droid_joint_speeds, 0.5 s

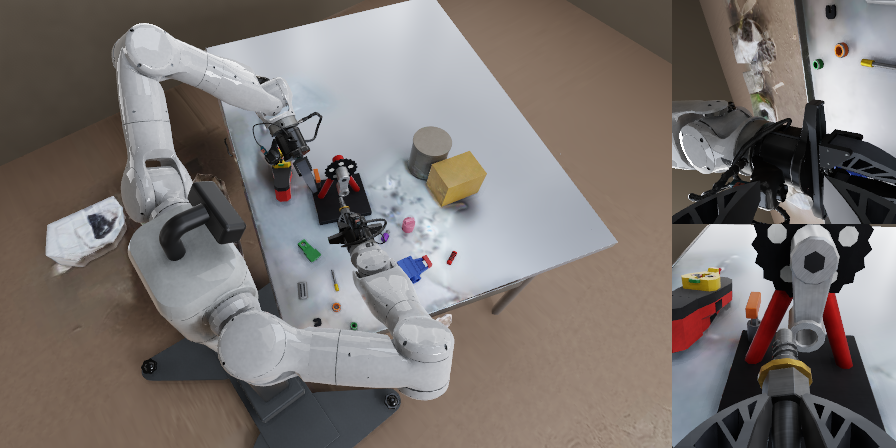R joints 6 -47 -43 -111 76 -13 -2, 401 52 130, 33 85 -40, 94 -34 4, 14. L joints -59 -45 86 -108 48 -37 54, 333 114 266, -10 -86 -50, 29 45 -84, 42. Camera -6 -449 1199, 30 41 -86, 81 -59 0

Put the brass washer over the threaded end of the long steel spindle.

[0.00, -0.06, 0.01, 0.03, 0.05, 0.10, -0.06, 1.00, 0.00, 0.00, 0.00, 0.00, 0.00, 0.00, 0.00, 0.52]
